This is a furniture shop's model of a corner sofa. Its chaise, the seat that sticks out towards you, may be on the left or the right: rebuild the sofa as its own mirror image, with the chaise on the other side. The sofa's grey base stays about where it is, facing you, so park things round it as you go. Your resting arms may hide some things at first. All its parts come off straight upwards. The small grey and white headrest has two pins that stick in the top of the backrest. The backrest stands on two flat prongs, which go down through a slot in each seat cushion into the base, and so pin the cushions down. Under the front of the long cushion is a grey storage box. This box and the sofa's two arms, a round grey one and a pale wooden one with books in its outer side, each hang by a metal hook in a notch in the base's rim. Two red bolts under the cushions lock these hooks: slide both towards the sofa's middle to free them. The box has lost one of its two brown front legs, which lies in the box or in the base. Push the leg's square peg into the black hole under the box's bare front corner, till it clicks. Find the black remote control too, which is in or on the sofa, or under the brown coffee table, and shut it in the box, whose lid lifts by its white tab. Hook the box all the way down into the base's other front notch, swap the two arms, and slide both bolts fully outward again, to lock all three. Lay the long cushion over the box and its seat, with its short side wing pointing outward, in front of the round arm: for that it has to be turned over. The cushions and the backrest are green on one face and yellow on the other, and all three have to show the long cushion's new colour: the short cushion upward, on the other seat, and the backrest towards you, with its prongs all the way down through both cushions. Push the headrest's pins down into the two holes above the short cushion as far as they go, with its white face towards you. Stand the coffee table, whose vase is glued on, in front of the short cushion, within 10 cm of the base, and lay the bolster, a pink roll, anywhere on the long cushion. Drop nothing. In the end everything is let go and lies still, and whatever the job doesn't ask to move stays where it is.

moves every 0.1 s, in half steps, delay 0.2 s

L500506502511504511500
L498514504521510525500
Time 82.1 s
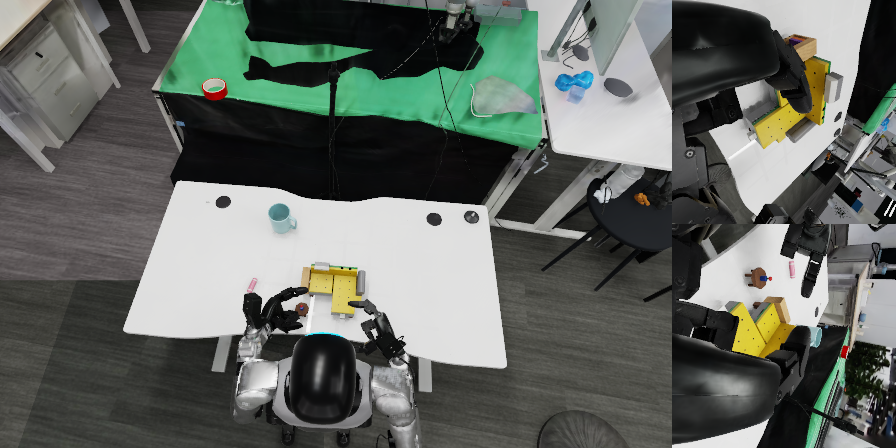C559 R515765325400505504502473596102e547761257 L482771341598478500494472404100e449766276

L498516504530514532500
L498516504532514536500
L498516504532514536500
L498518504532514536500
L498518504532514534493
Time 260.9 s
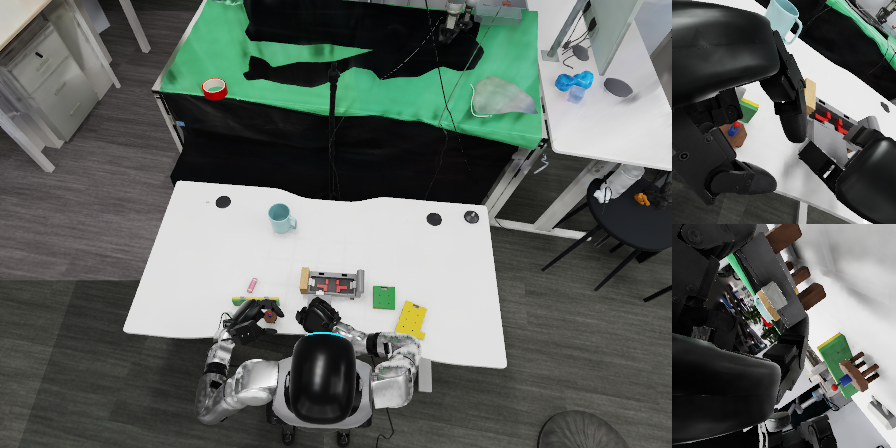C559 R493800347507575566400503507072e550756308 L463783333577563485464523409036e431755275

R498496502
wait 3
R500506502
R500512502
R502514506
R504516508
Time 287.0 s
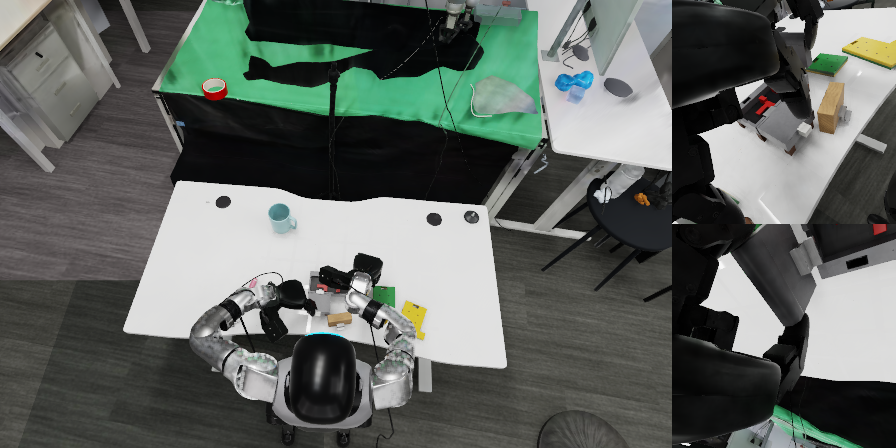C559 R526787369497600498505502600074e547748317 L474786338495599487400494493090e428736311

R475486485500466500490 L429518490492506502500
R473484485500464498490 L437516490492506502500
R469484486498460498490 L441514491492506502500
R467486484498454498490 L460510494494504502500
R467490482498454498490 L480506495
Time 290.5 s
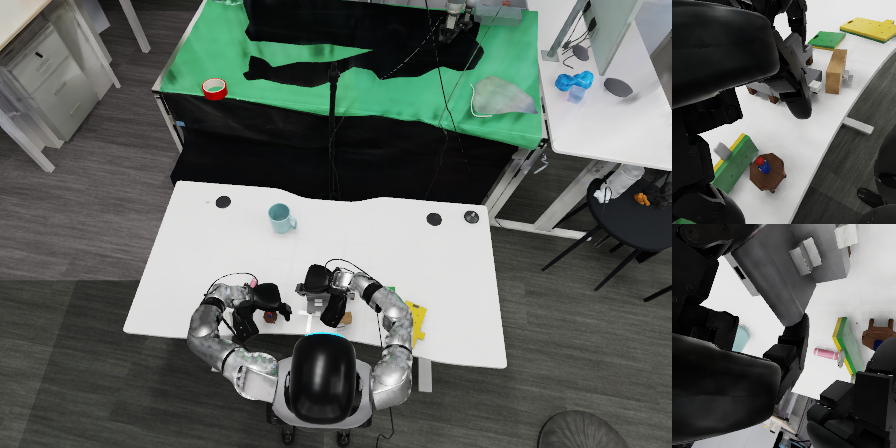C559 R493790356502600500400502502074e542739324 L456790337494598481400493498090e427735311

R498500496496502504490
hold
hold
hold
hold
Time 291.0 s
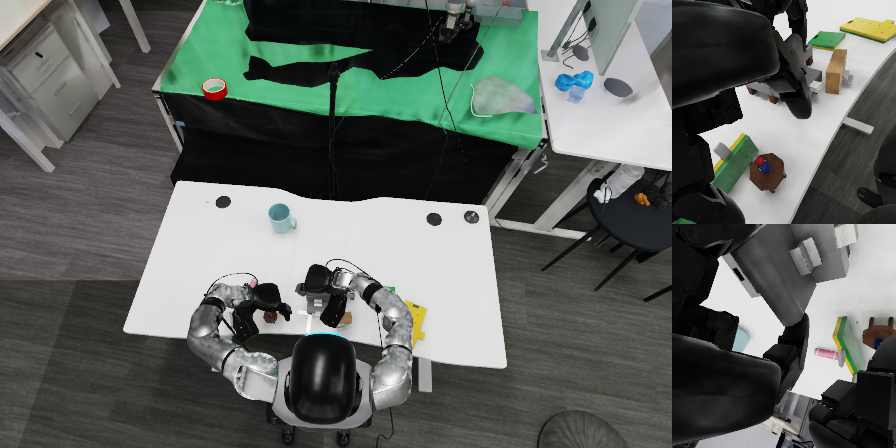C559 R493790356501600499400501504074e542739324 L456790337494598481400493498090e427735311

hold
R498498500500500500525
R500498500500500500525
R500500500500500500522
R500500500500500500513
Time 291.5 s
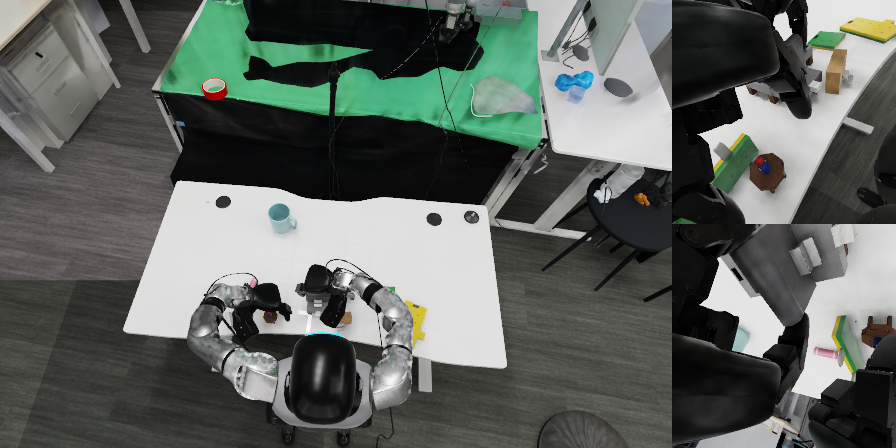C559 R493790356501600498400501504077e542739324 L456790337494598481400493498090e427735311

R500500502500500500509
R500500502500500500507
R500500502500502500506
R500498502500500500506
R500498502500500500505
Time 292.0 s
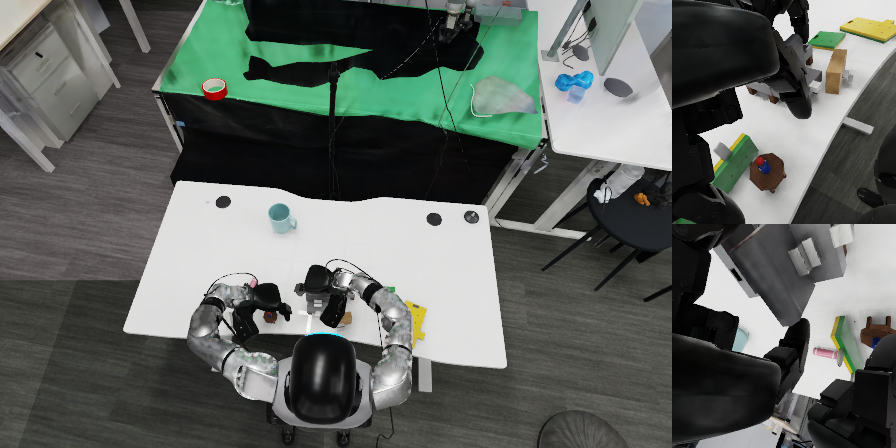C559 R493790356501600498400501503088e542739324 L456790337494598481400493498090e427735311

R498484500502498502505
R494470500504496504505
R498456498502496502505
R502450500500502498500
R528450498500504500500
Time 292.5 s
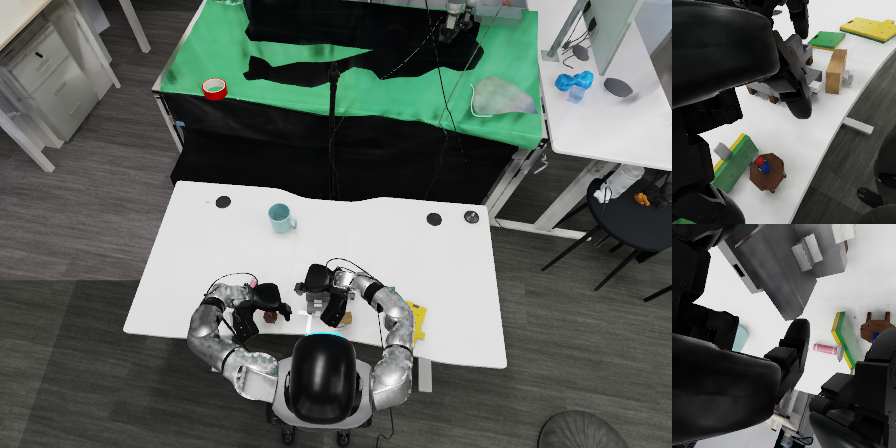C559 R493788356500600499400500502089e544738324 L456790337494598481400493498090e427735311

R548452497502504506500
R542462496504500506500
R546478491502498506500 L514494505504502496500
R558488493502498506500 L529488510508504492500
R570490498502502506500 L535486514509504489500
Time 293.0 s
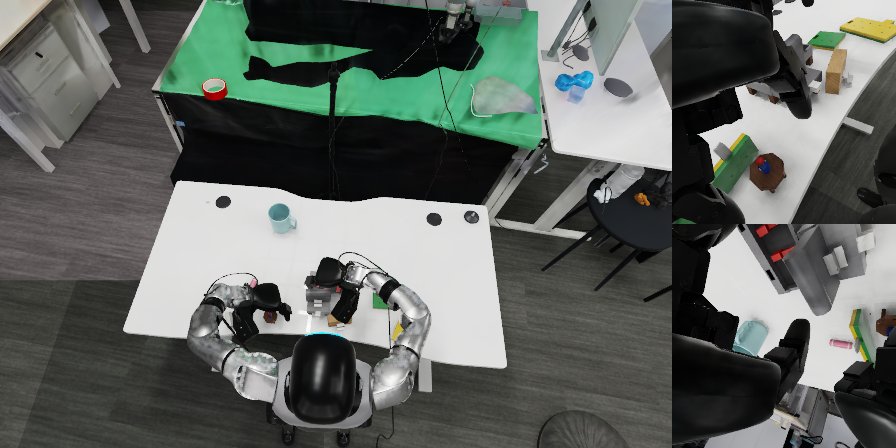C559 R501779356499600500400499506089e554733322 L457790337494598481400493498090e427735311

R566494498 L549476523511504485500
R566496496502498504500 L562470533511504483500
R572500498 L568464536513504483500
R572500498502500502500 L568466538511500487500
R568500498502500502500 L568466538511500489500
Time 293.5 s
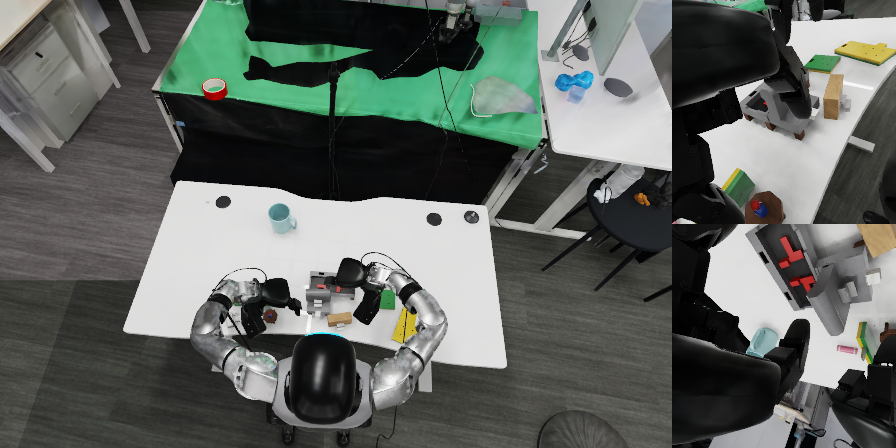C559 R516777356496600501400496506089e562731318 L466786341501599488400502503090e429735313

R570500500502502502500 L572464540511500489500
R548502499 L546474529508498494500
R538502500 L546484529506498498500
R530500500 L548490529506498502500
R532500500 L552490531508498502500
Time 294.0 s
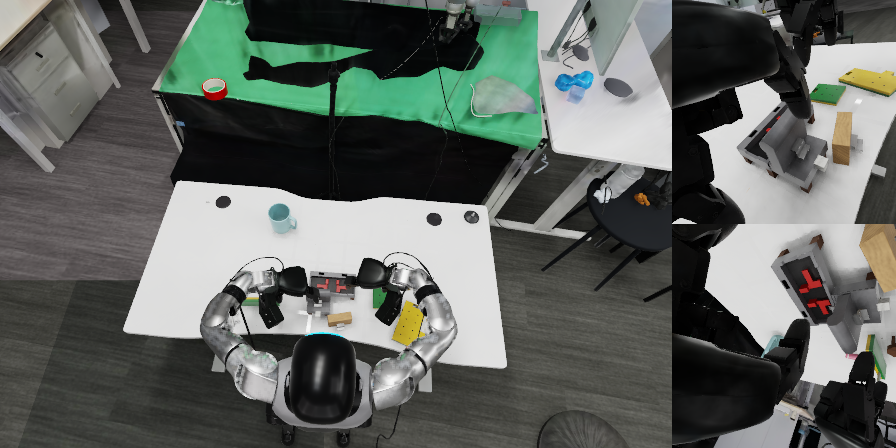C559 R529777355494600503400493507089e567729314 L479780348507600495400507504090e434735318

R528498500 L538494528506496504500
R522498501 L531494522504496502500
R514498501 L523500519
R510500501 L521504515502496502500
R508500504 L517506513
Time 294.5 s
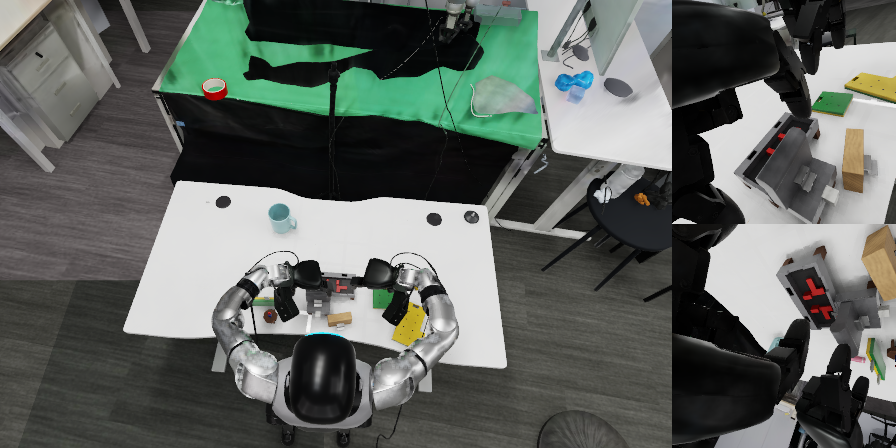C559 R533776355493600502400493506089e567728314 L488779353505600499400505505090e440736323

R508500504 L513506513504498504500
R508500502 L515504511504498504500
R504500500 L515504511504498504500
L515504509
L508502508
